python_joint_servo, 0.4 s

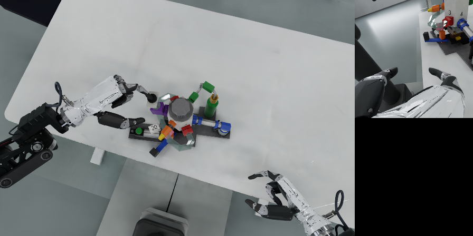R joints 44 -64 -4 97 -37 2 23, 298 -180 130, -19 92 -33, 95 9 -28, 52, tips -1 93 197, -1 173 206, -11 117 143, -31 122 144, -48 129 144. L joints -6 35 -63 -103 95 4 -14, 374 122 226, 13 -94 -32, 85 -6 53, 49, tips 26 93 198, 28 170 208, 31 119 145, 50 121 142, 66 128 140. Camera 241 -21 760, 25 12 -96, 36 -93 -2
right.servo_j([0.760, -1.117, -0.068, 1.688, -0.646, 0.028, 0.395])
right.gripper.move(0.052)
right.move_thumb(-0.001, 0.093, 0.197)
right.move_index(-0.001, 0.173, 0.206)
right.move_middle(-0.011, 0.117, 0.143)
right.move_ring(-0.031, 0.122, 0.144)
right.move_little(-0.048, 0.129, 0.144)
left.servo_j([-0.096, 0.608, -1.102, -1.805, 1.654, 0.072, -0.242])
left.gripper.move(0.049)
left.move_thumb(0.026, 0.093, 0.198)
left.move_index(0.028, 0.170, 0.208)
left.move_middle(0.031, 0.119, 0.145)
left.move_ring(0.050, 0.121, 0.142)
left.move_little(0.066, 0.128, 0.140)

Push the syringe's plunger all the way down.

right.gripper.move(0.054)
left.servo_j([-0.092, 0.595, -1.089, -1.781, 1.667, 0.083, -0.258])
left.gripper.move(0.055)
left.move_thumb(0.026, 0.094, 0.198)
left.move_index(0.028, 0.169, 0.208)
left.move_ring(0.049, 0.121, 0.142)
